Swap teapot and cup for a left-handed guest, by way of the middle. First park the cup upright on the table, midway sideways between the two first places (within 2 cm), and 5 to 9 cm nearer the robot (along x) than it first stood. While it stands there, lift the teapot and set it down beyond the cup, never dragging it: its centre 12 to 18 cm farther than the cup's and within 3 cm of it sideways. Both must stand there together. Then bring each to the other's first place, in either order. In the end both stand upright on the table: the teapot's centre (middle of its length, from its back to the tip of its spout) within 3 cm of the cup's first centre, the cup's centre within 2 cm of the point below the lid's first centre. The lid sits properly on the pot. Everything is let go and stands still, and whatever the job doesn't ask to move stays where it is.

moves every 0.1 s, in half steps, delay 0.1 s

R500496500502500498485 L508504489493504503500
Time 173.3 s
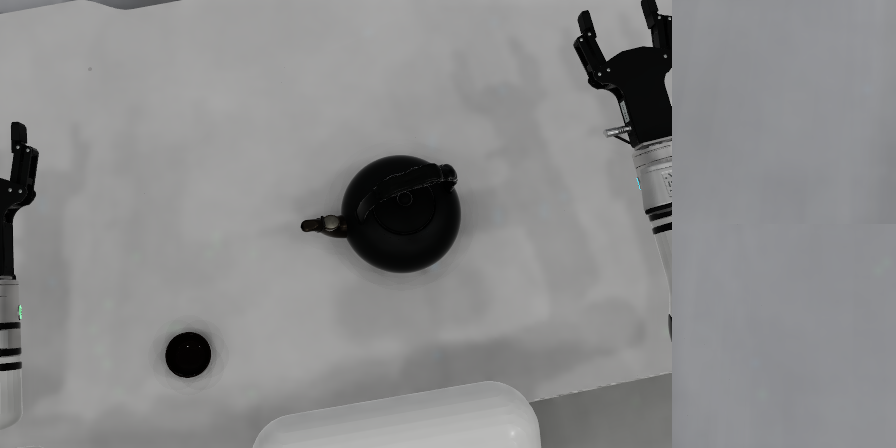C575 R569706366476487596597497524062e579669264 L412702330493485599599490505062e438671230

R498490500506500499485 L514506476489506506500
R495470493511498498491 L524520457482506509500
R492454486515498496500 L529526452476510510500
R485466481506492491500 L525524450476510512500
R476486476494486487500 L521524447476508512500
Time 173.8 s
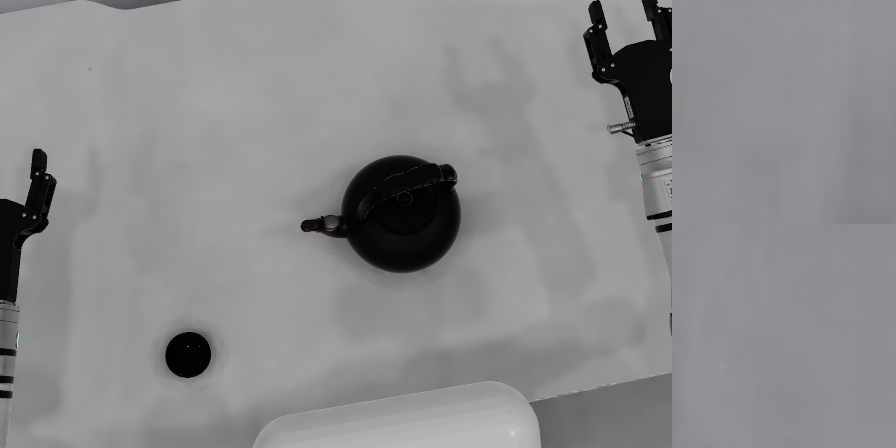C575 R567698365471479594596492528048e580670258 L418705322504500600600498496062e449674214

R472496465488482478500e506520394 L519524448476510512500
R466496460486476473500 L521524451476510512500
R466496462487474471500 L520524453475510514500
R470498462487476469500 L520524453477512514500e480476428
R470498464487474469500 L518524452477512514500e466472425
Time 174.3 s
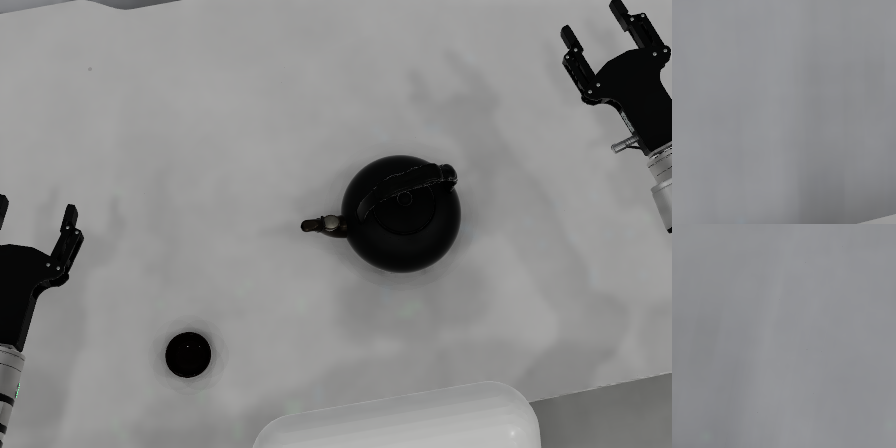C575 R558696357452496587586479547048e584673239 L426709312513519597599505486062e452672200

R470498464489474468500e575470474 L509524449475510514500
R471500467489476468500 L512524453475510514500
R471502467487476469500 L518524456477512514500
R473502469489476468500 L517524458477512514500e461466455
R473502469492474466500 L517524458478512512500e455462458
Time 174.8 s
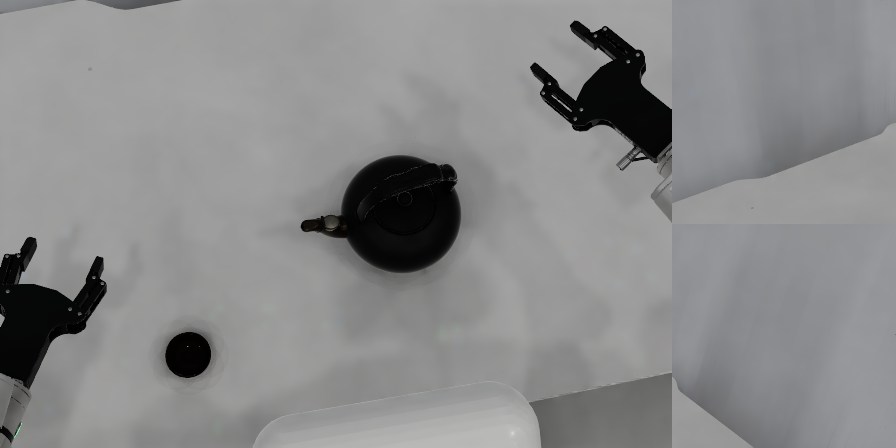C575 R548695347434523572563465569048e603663236 L432715300521542588595511472062e444664186

R473502469492474466500 L513524458477512514500
R472500473492476466500 L513524460475512514500
R474500473492476464500 L515522462477514514500
R474500473494476464500 L512522464477514516500
R476502476494476464500 L516522464477514514500
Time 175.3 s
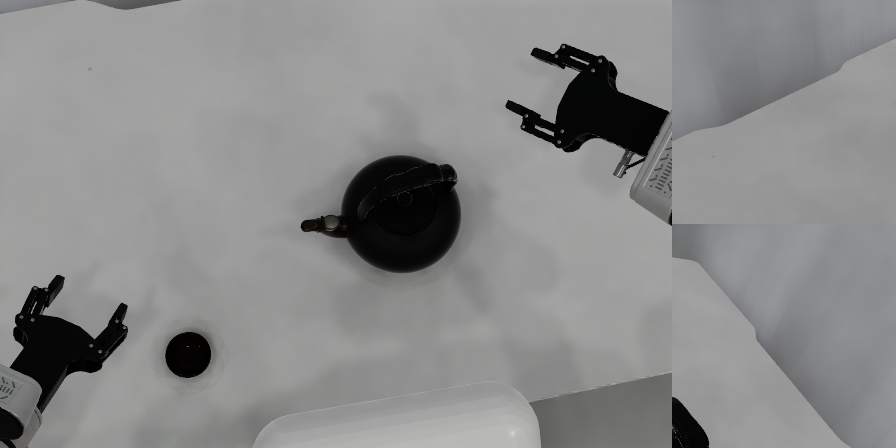C575 R542696340431547555539460583048e618648245 L437721291524560576591513461062e435658180

R475502478492478464500 L518520467479516515500
R477500480492478462500 L516520468477514514500
R477500478494476462500 L517518471477516514500
R479502480494478464500 L517518472480516513500
R479502482492480464500 L515518474480514513500
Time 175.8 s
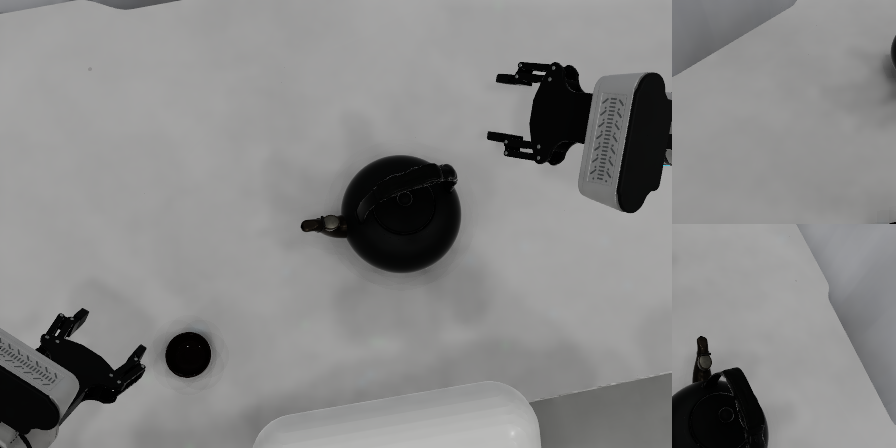C575 R535697333441571537511461591048e622630265 L441726282525577559584513448062e429656181

R479502482490480464500 L515518474478514512500
R478500484490480464500 L514516476478516512500
R480500486490484464500 L512514480478516512500
R478500486489486468500 L511512484480514513500
R483498491493490481500 L508506491488510508500e493512531
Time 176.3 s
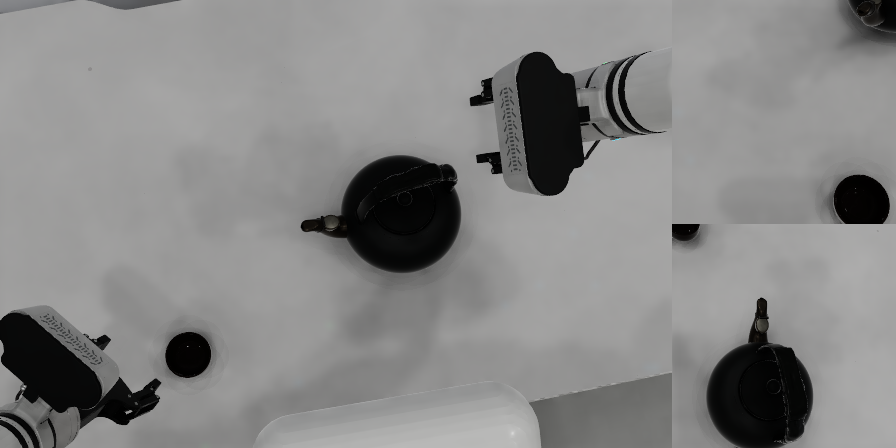C575 R531698328463591521486472595048e609620286 L445731275522590538577509436062e423658190

R489500492493492483500 L507506493491510507500
R494504489490492478500 L506508491487508506500
R486500489490492478500 L508506491486508508500
R488500490488492476500 L506506491484510509500
R488502490486492473500 L510506492482512509500
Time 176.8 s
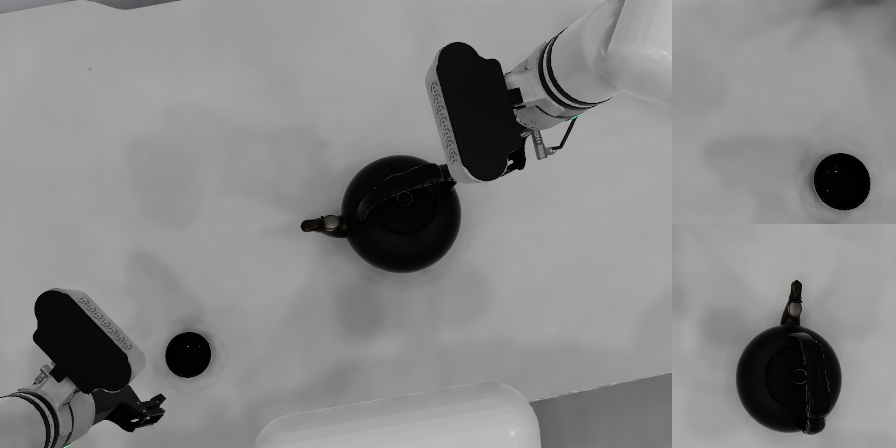C575 R529699326481597511475484596048e594616296 L446733272518595525571505430062e420661200

R489500492490494478500 L505504497487510506500
R491500492491494482500 L504502499489508506500
R497502495489496480500 L503504496486508508500
R495500495492498486500 L504502501493506503500
R494498497
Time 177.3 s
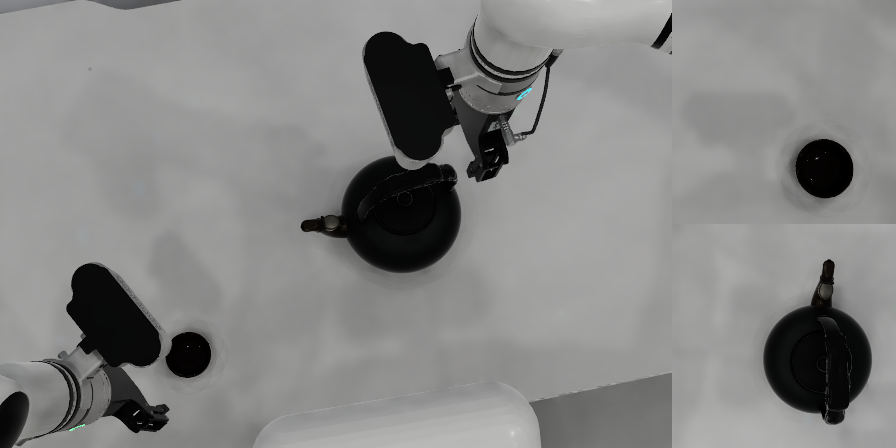C575 R528699325499600501470499595048e577614302 L447734271513598512565500424062e418662212

hold
hold
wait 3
L507522507
L512544514
L521556520
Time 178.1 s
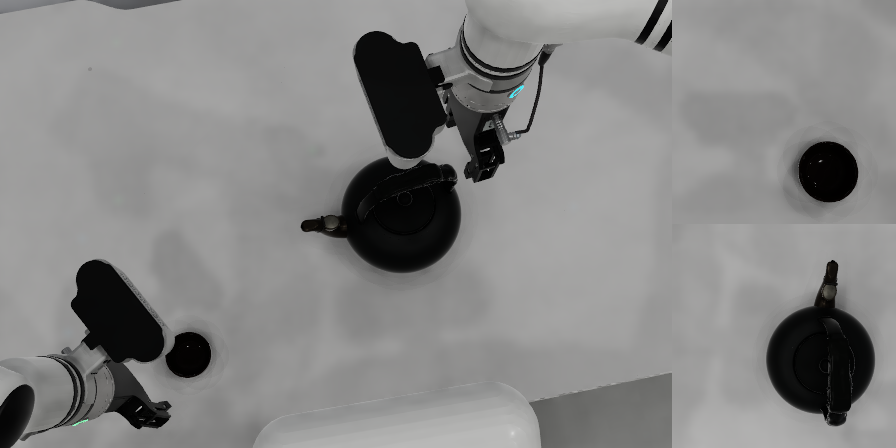C575 R528699325500600500469500595048e574613302 L448737272513598512565500424062e419663213

L522560524
L528550527
L531538530
L533522530
L532512528
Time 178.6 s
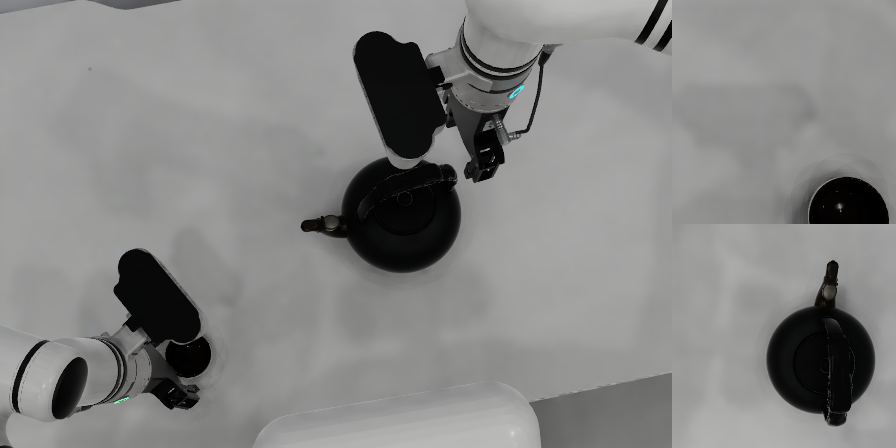C575 R528699325500600500469500595048e574613302 L453750277513598511566500425062e425667217

L523504518
L512500510
L504500503500502502476
L502500502500502502476
L504500501500502500485
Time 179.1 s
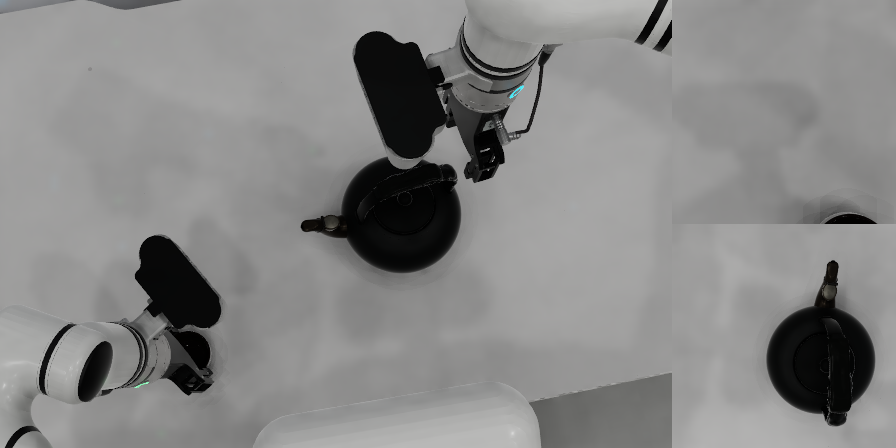C575 R528699325500600500469500595048e574613302 L456751281513598512565500424052e427668221

L502498500500500500489e487494506
L502482498500500500489e483490507
L498464502500502500489
L498462502
L498464500
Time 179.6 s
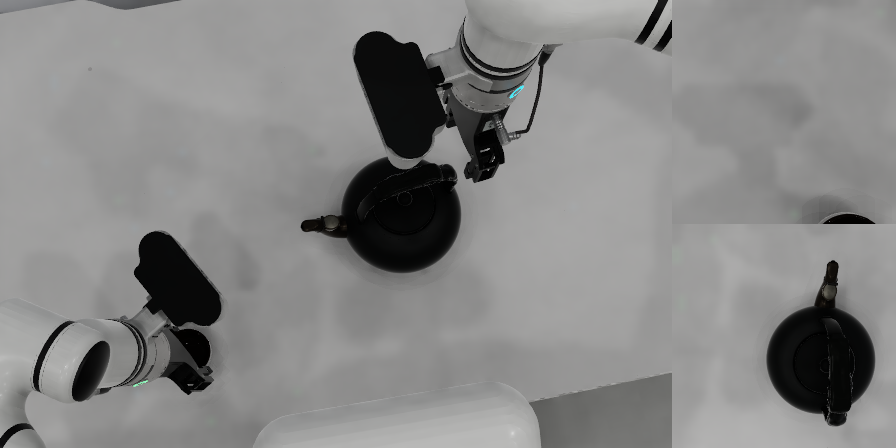C575 R528699325500600500469500595048e574613302 L457747280513598511565500424050e425667222

L500480498
L500494500
hold
hold
L522500492
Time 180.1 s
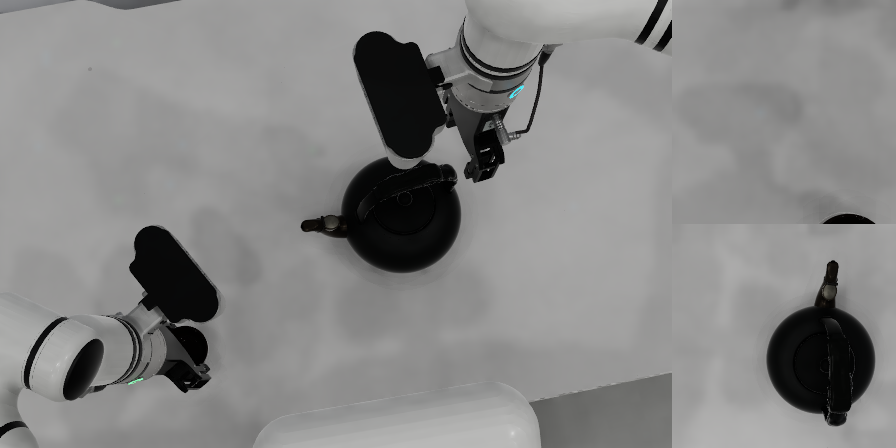C575 R528699325500600500469500595048e574613302 L457743281513598511565500424050e425667223

L543500485
L564500481
L567500479
L571500478
L569500479
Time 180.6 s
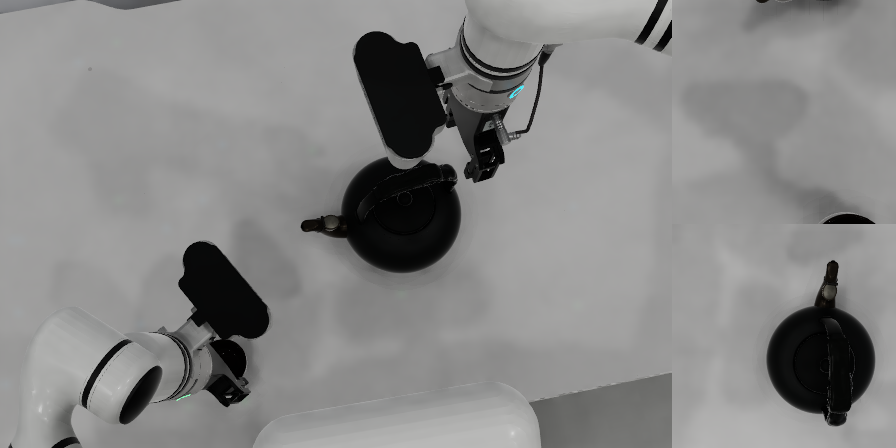C575 R528699325500600500469500595048e574613302 L469743276513599511565500424050e430669223

L566498481e518506515
L562498482e511502520
L549500488
L544502489
L534506490
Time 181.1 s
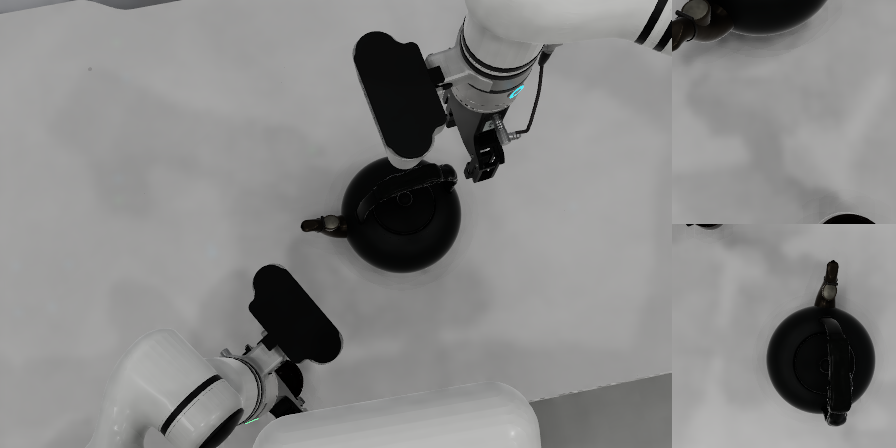C575 R528699325500600500469500595048e574613302 L484743272513598511565500424050e435671225

L528512491e494496521
L519514495e485492528
L510514502
L506516501
L506514499
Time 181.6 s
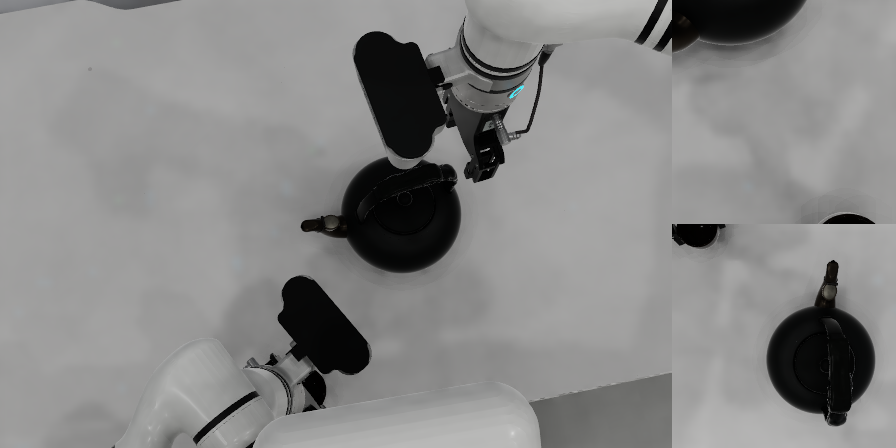C575 R528699325500600500469500595048e574613302 L489747270513599511565500424050e436670228

L506512499e487492518
L505514497e482490523
L500514502
L500514502
L502508500
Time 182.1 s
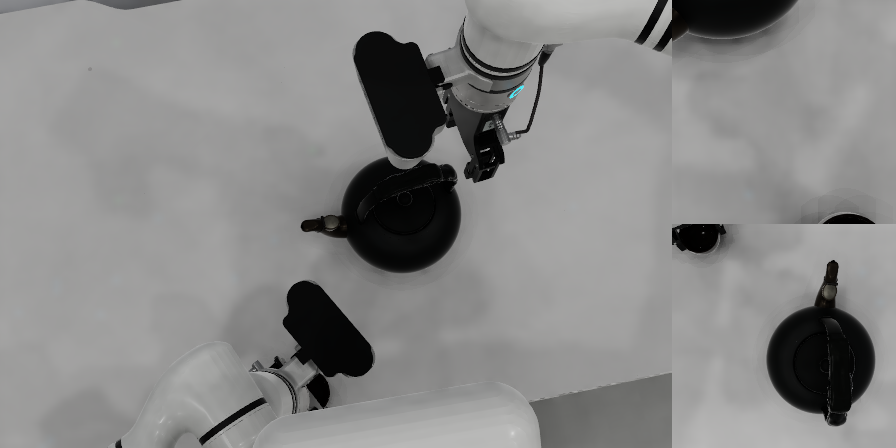C575 R528699325500600500469500595048e574613302 L489750270513598511565500424050e434669231

Le494496509
Le494496509
hold
hold
R487514496 L500500500500500500514
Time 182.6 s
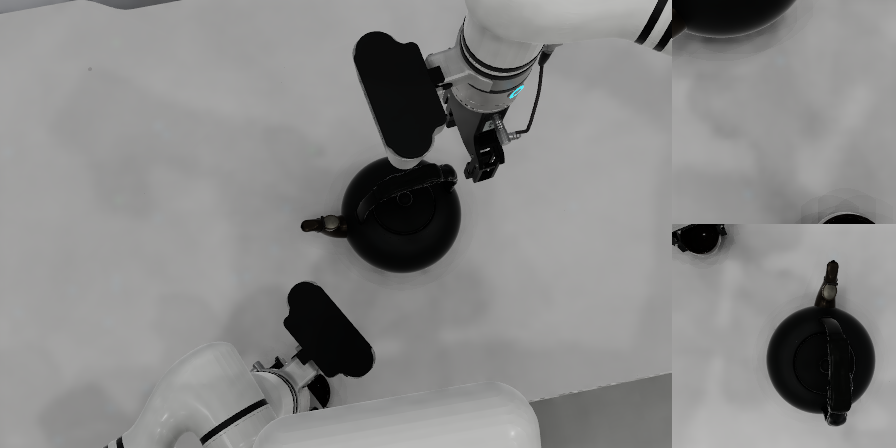C575 R528699325500600500469500595048e574614302 L490751270513598511565500424050e433669232

R473526491 L500500500500500500513
R461536489500498500500 L500498500500500500509
R457538491 Le489492518
R455540488500498500500 L498480498e484488522
R457542489 L492462499
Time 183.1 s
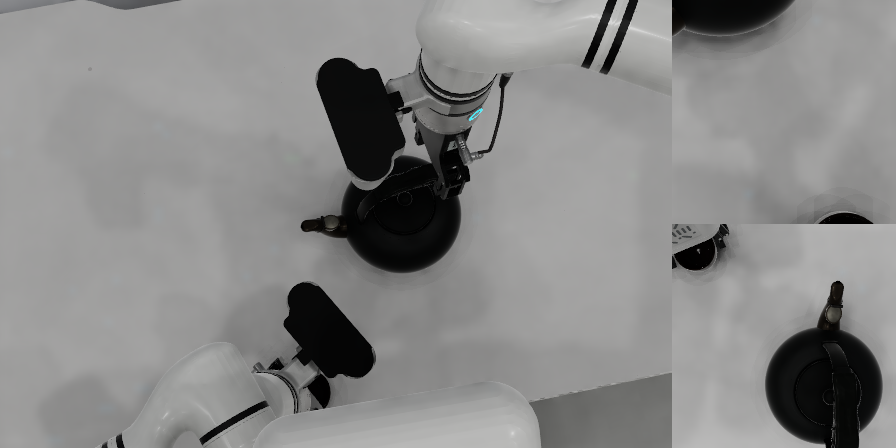C575 R520707322501600500469501595048e568618302 L490750269513598511565500424061e432668233

R467540490 L482446497
R477538494502498502500 L472438495500502502500
R488524498 L480460499
R494520497 L467470502497506504500
R494522499 L448464505497510506500e461470524
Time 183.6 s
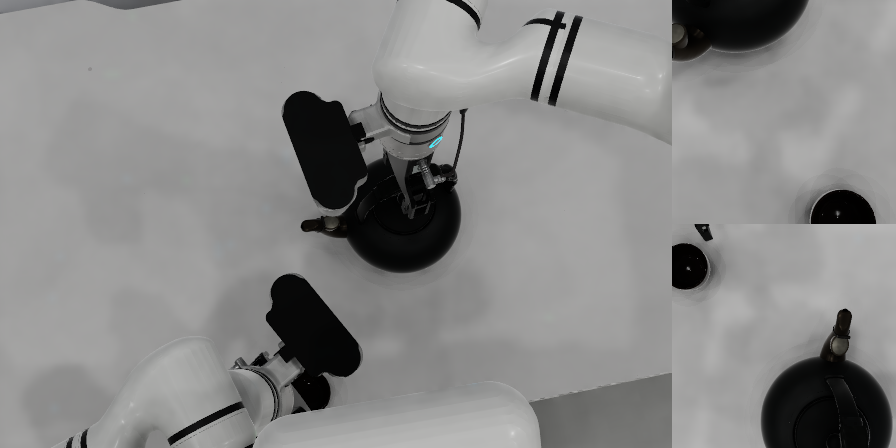C575 R514715321500600500467500594048e562623302 L486738269513599511563500422061e427665236

R494522499 L446468509499508506500
R498512500 L446468507497508506500
R500506500 L440462508497510506500
R502504502 L446468509497510506500
R500504502500500500460 L446468507497508508500
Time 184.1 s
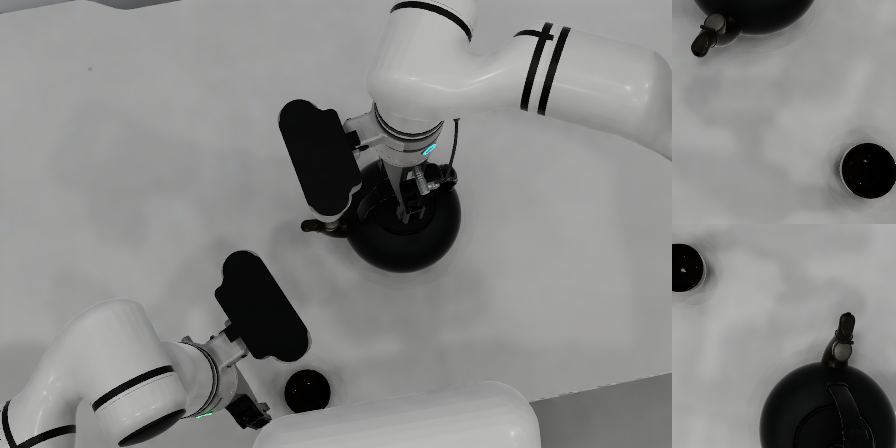C575 R513718320500600500467500595048e561625301 L473729271511599508555501416061e418658240

R500502500500500500460 L442462508497510506500
R500500500500500500466 L446466509497508506500
R500500502500500500483 L444468507497506506500
R500500502500500500483 L442464506497510506500e472468499
R500500500500500500482 L444466507497508508500e476472500
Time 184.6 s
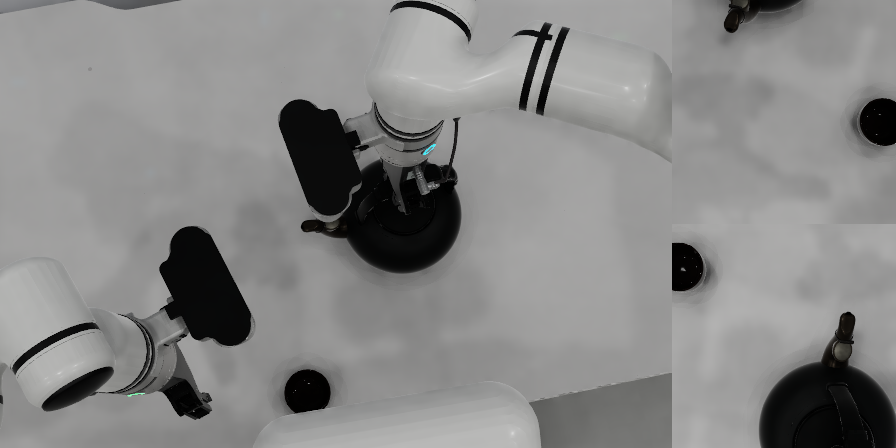C575 R513719320500600500467500595019e561625301 L459720274507600505547501412061e410649241

L448468505497508506500
R500498500 L444462509497510506500
L446466509497506506500
R500480500 L444464509497508506500
R500460500 L436458509497510508500
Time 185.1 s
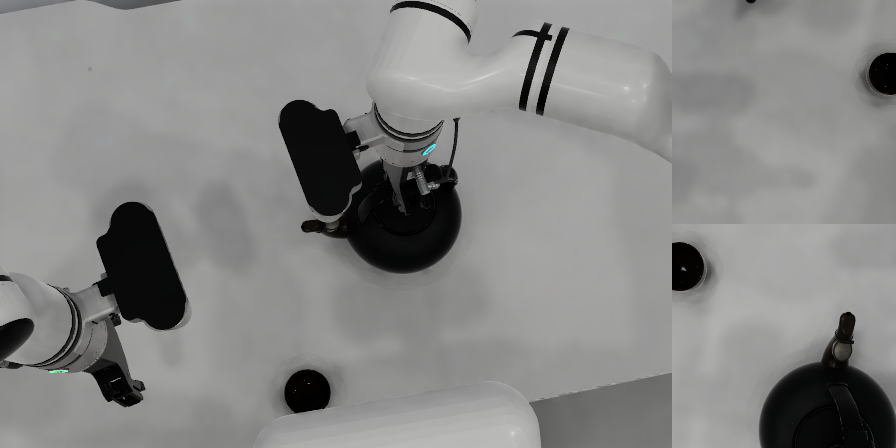C575 R513718320500600500467501594019e561624301 L444710276503600501536500407061e403640241

R497452504 L444464509499506506500
R497456504 L461474505499504504500
R498474502 L480488501
R498490502 L492496499
R498496502
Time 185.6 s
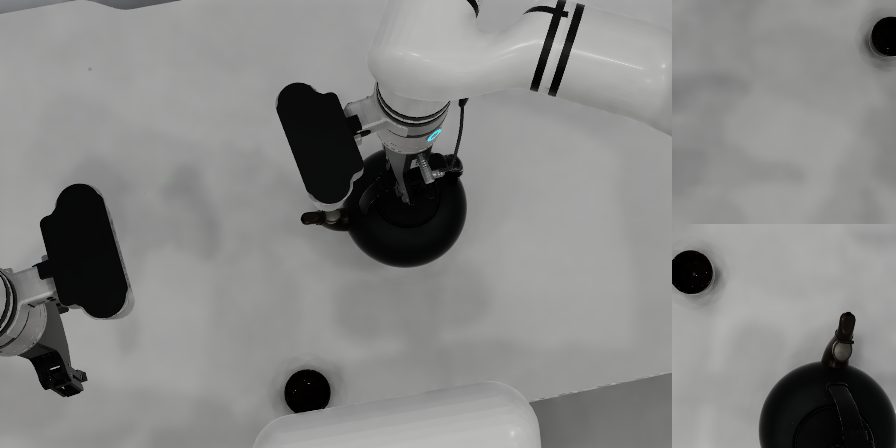C575 R513710320500600500467500594019e561620302 L436705277500600501532501405061e400634240

R498496502
R498496502
hold
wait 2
R481500493
R464500486
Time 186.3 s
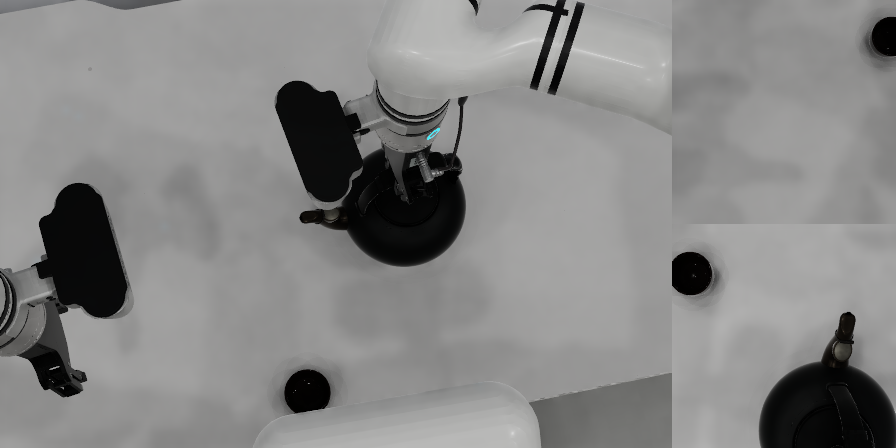C575 R512710320500600500468500595019e559620302 L436705277500600501533501406061e400633240

R443500476
R438500473
R434500472
R436502473
R442502474
